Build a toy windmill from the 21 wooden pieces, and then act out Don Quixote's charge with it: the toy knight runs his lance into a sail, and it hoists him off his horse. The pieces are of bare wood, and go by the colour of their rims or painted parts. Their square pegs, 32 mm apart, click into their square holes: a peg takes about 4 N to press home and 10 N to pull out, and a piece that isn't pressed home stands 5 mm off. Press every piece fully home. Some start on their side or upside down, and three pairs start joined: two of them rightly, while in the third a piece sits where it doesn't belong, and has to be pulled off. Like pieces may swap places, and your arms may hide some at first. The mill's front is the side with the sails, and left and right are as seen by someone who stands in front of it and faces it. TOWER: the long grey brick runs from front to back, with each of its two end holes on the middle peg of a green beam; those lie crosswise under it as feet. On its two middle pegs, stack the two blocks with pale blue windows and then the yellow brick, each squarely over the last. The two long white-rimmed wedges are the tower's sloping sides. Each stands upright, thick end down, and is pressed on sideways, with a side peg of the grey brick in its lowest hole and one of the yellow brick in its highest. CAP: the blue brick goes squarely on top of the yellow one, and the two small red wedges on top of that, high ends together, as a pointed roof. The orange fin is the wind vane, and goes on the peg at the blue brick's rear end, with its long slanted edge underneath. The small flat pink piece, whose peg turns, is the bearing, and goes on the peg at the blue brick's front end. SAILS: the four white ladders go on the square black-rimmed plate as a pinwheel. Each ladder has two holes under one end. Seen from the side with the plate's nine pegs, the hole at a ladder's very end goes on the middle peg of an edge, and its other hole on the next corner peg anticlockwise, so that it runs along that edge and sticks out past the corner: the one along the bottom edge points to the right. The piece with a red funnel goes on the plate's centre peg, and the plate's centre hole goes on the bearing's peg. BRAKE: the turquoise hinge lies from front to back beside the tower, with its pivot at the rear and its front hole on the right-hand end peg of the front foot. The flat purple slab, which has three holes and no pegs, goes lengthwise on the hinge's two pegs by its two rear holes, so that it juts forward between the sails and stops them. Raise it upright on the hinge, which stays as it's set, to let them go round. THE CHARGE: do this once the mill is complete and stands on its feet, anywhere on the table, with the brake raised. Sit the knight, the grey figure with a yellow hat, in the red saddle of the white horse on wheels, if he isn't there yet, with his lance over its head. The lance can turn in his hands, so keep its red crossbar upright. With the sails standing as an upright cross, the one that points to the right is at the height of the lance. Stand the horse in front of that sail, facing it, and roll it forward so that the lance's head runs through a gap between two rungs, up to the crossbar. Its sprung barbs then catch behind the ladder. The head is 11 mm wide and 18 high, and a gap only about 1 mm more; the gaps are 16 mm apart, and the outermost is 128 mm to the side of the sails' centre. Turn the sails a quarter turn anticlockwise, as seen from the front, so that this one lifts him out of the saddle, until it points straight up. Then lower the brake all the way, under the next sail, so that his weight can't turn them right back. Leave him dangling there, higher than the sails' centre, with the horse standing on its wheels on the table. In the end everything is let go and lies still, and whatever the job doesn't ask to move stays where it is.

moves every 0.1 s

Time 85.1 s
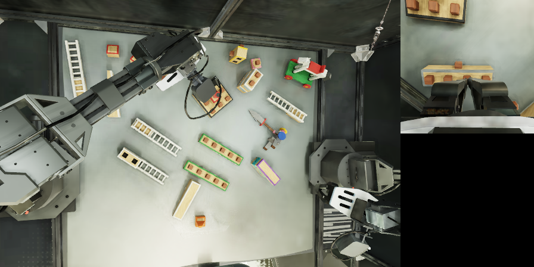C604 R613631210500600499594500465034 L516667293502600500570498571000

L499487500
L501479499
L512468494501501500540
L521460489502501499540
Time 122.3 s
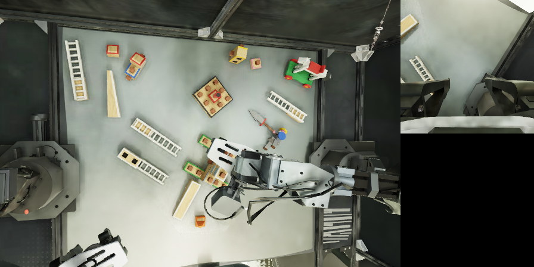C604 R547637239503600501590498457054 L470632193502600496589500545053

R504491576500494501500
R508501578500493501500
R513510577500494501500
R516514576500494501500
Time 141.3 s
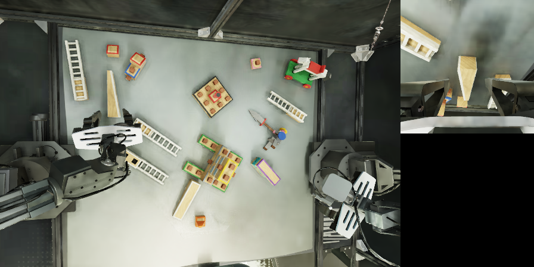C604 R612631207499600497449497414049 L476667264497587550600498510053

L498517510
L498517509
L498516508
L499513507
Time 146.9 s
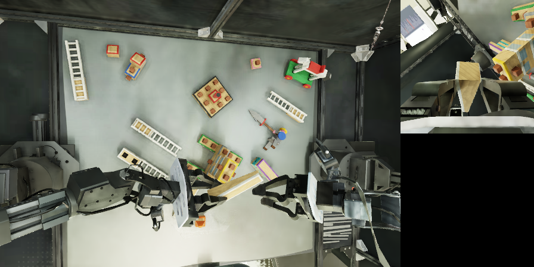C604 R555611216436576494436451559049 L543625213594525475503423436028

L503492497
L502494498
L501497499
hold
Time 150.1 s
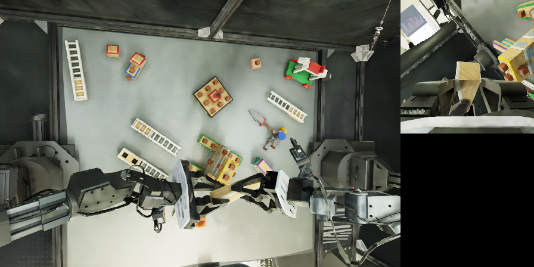C604 R546621217436577497437450559034 L543623213594523474501422437028

R501500500500500500464
R501500501500500499470
R501500500500500499470
R501501500500500500470
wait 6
L500500501500499500514
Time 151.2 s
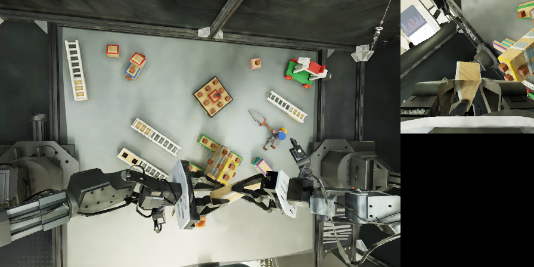C604 R546620217436577497437450559031 L543623213594523474501422437029

L500500500500500500512
L500500500500500500510
R499498501
R499498500
R499498500
R499498500
hold
R499498500
hold
R499498501
R499498500
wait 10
R504501498504496499490 L497500501
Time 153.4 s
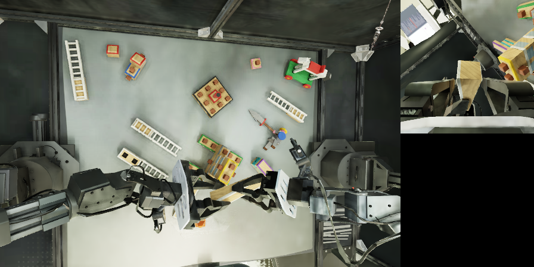C604 R546621217436577497436450559031 L543623213594523474501422437039

R509504497509491497490 L494499502
R518510492518481494490 L488498504
R526514488526473491490 L482499506
R533520487533465488490 L479494509500498501500
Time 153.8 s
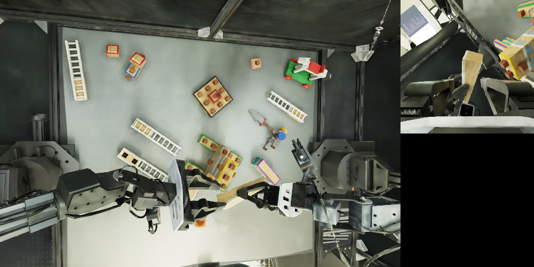C604 R551623215441581500422444527031 L539620213594522474500423437039

R537522487538459486490 L479492512500497502500
R534526491540456485490 L491484519502493503514
R531529494541455485490 L503478527503489504514
R523539501540457485490 L520463537505482503508
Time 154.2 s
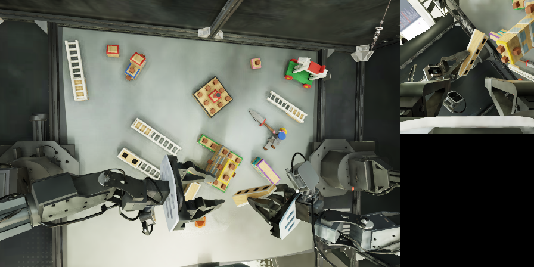C604 R561630211451586513419461457031 L537613221595525484509424436052

R516546506538459485490 L532452544507476502500
R508558509531466487490 L537450543506471504500
R503567511525471488490 L538454537503469506500
R499561511515480491490 L533468523499469511500
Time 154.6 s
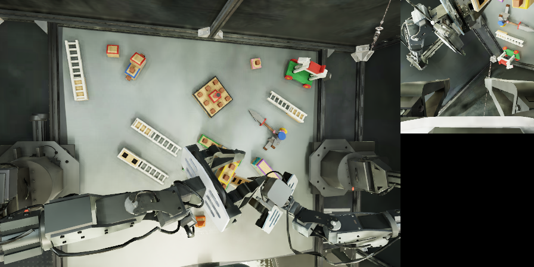C604 R563648213454586524443492418031 L549596236593531518535429439053

R498553511508488493490 L527480511497470516500
R498535511504495495490 L515504486494476524500
R498522512502498496490 L506522468492481530500
R500513510 L496538450492489533500
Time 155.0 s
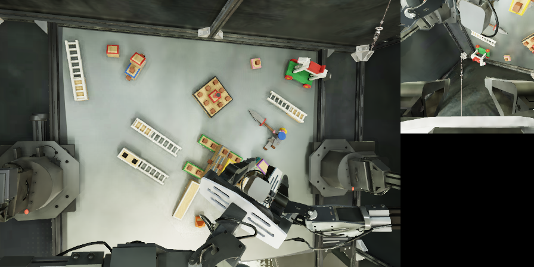C604 R561658215456586524450499413031 L555598232572557539569441459053

R500509508 L489546442492495533500
R501505506 L483552440494500531500
R501503504 L480553441495503530500
R502504504 L477554447496505527500
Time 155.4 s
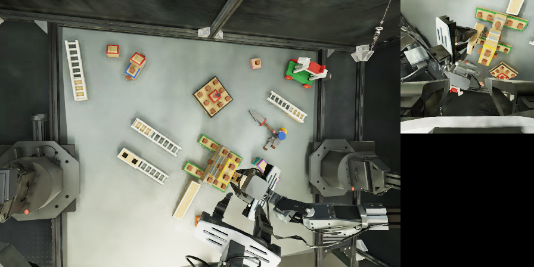C604 R560659216456587524451499413031 L549617211545583534587468463053

R502503504 L475557451496506525500
R502503504 L474560459497507522500
R501503503 L472564464497507520500
R501502502 L468568474498506517500
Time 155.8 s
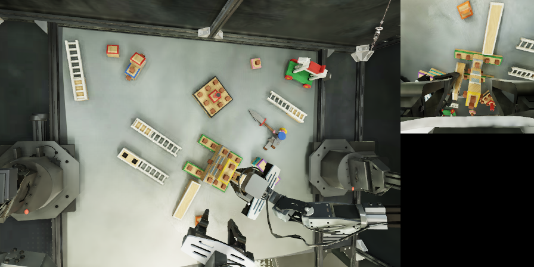C604 R560659216457587525450500413031 L541638197525593527590488458053

R502502501 L467571482498505515500
L468565491498504511500
L470558497498502508500
R501501501 L476543500499501505500
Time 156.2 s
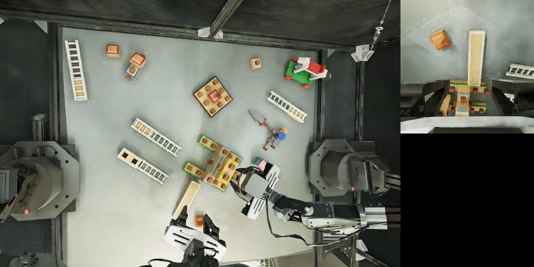C604 R560659217457587525450500413031 L531659194515596523590497455053

L480531501499501504500
L488517501
L492509500
L495504500
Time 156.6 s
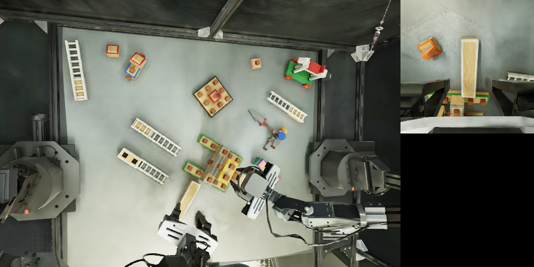C604 R560659217457587525450500413031 L528664193513597522589498455053

L495503500
L495503501
L495503500
L496503500
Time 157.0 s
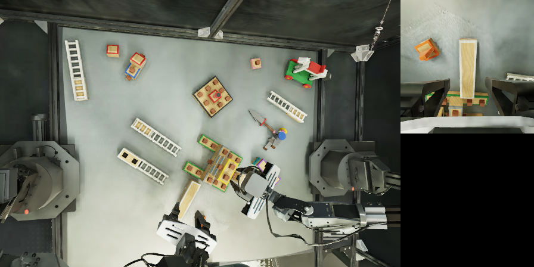C604 R560659217457587525450500413031 L527664194513597522589499455053

hold
hold
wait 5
L501502500
L501504501
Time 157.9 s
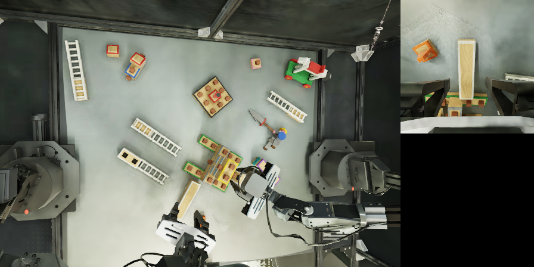C604 R560659217457587525450500414031 L527665194512597522589499455053

L502509502
L502513503
L503517505
L503519507
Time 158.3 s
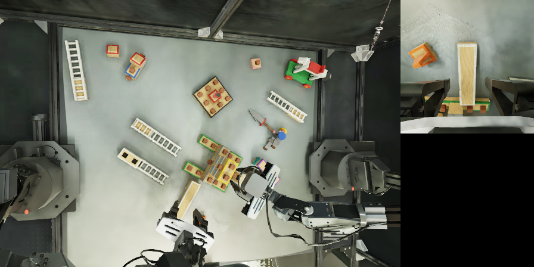C604 R560659217457587525450500414031 L527669193512597522589499454053

L503518507
L503517508
L503514507
L502511507
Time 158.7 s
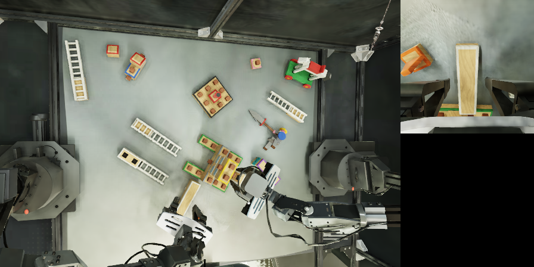C604 R560659217457587525450500414031 L528674195512597522589499454053

L501508506
L501507506
L501504505
L501502505
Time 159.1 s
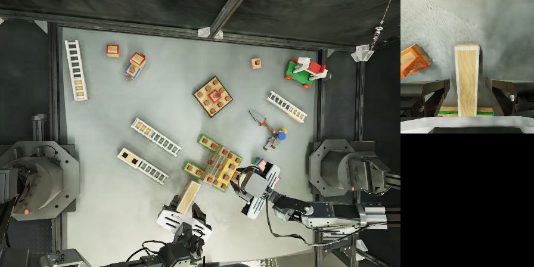C604 R560659217457587525450500414031 L528677195512597522589499454053

L501501504
L501501503
L501501503
L500501503
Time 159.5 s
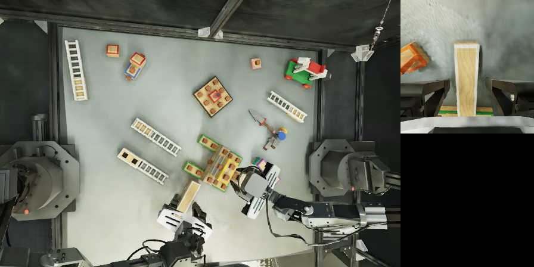C604 R560659217457587525450500414031 L528677196512597522589499454053

hold
hold
hold
hold
L500500499500500500460
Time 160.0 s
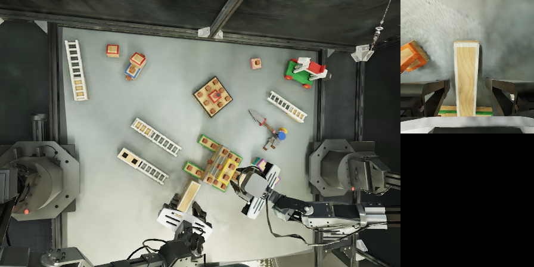C604 R560659217457587525450500414031 L528677196512597522589499455046

L500500499500500500460
L500500499500500500460
L500500499500500500469
L500500500500500500469
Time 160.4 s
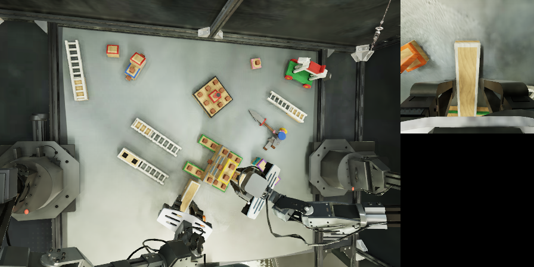C604 R560659217457587525450500414031 L528677196512597522589499455031

L501500500500499500470
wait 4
L500498500
L500497500
L500493498
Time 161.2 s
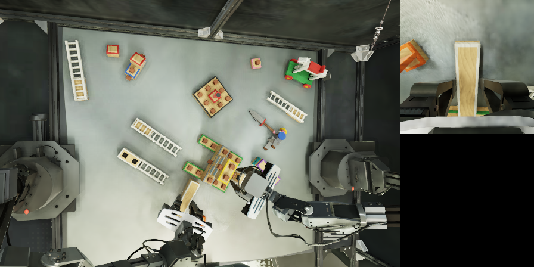C604 R560659217457587525450500414031 L528677197511597523590500456031

L500489496
L494479491497498502490
L488470484493496503490
L474462480484490508490
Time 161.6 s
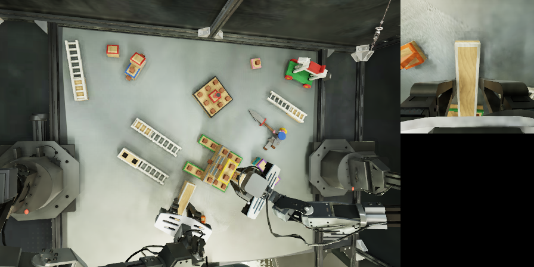C604 R560659217457587525450500414031 L523672195504598519592504461031

L462459478477485513490
L459459483465479516490
L459461488456474518490
L475463496450469512490
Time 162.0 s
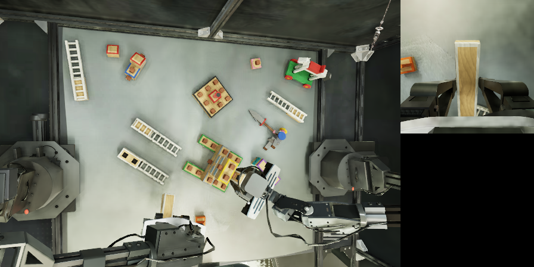C604 R560659217457587525450500414031 L511661189487598484597510479031

L490463499447466506490
L513462509449462495490
L529461518451459489490
L540466535459457483490
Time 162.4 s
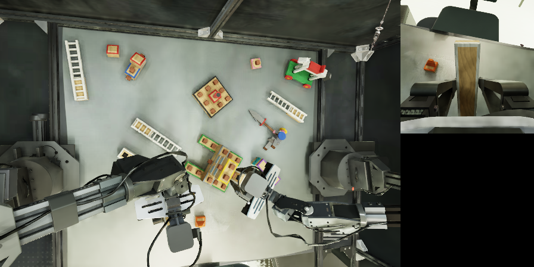C604 R560659217457587525450500414031 L514649194514564425597507524031

L547470549465455480490
L546484562474455480490
L543495569479456481490
L536515564486462487490
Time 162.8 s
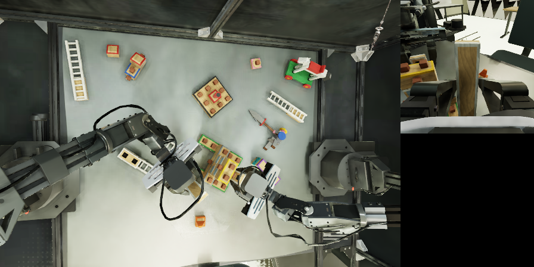C604 R560659217457587525450500414031 L528644213560535428577500564031

L531529558491467491490
L524535537496476496490
L519536523498483499490
L514526507499491501490
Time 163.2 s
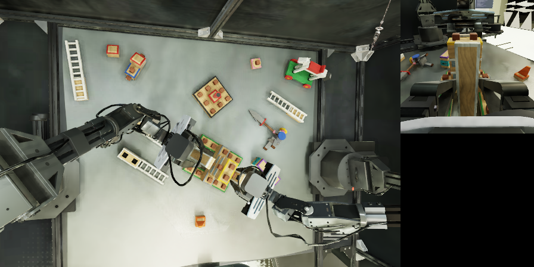C604 R560659217457587525450500414031 L538656230583526451551500586031

L511517498499496501490
L508507493
L507502494
L505499496
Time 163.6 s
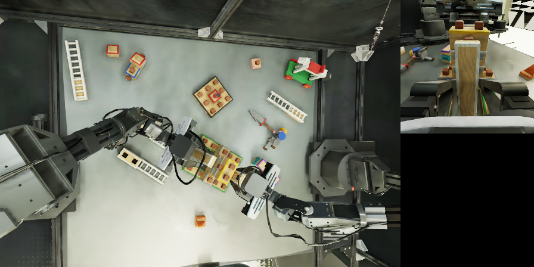C604 R560659217457587525450500414031 L540660230584527453548503587031

L503498498
L503497498
L503497497
L502497497
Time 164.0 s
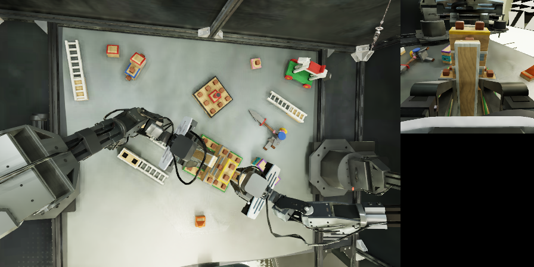C604 R560659217457587525450500414031 L541660229584527453549502587031

L501498497
L501498499
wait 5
R499500501 L501499499
R498500501499500500490 L503499498
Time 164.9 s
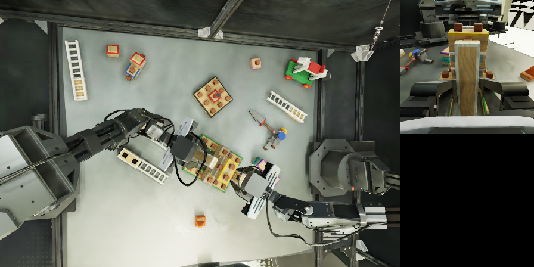C604 R560659217457587525450500414031 L541659229584526452549501587031

R496499502 L504500497
R494499503498501500490 L505500497
R493498502 L504501498
R493498503 L503502499
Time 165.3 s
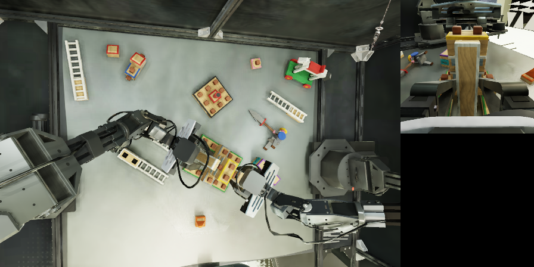C604 R560660218458588524449499414031 L543658228584525452549500587031

R494498501 L502502499
R495498501 L501502500
R496497500 L500502501
R497498500 L500502500
R497498500 L500502501
R497498500 L500502500
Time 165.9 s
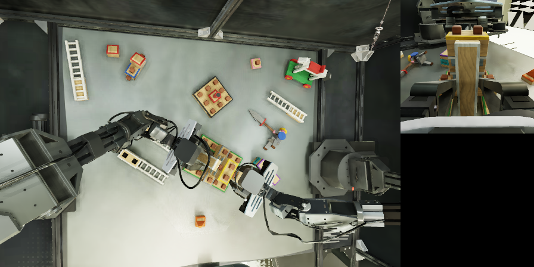C604 R559660218458588524449499414031 L543659228584526452549500587031

R497498500
R498499501
hold
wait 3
R499499500 L501499500
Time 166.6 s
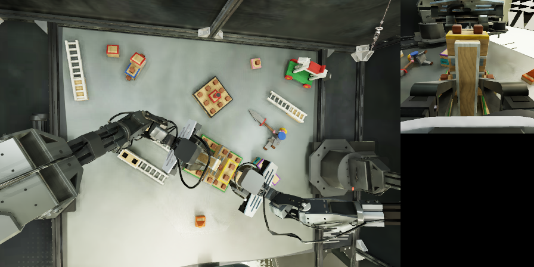C604 R558659218457587523449498414031 L543659228584526452549501587031

R498499501 L501498500
R498499501 L501498500
R499500502 L501498500
R499500502 L502498500
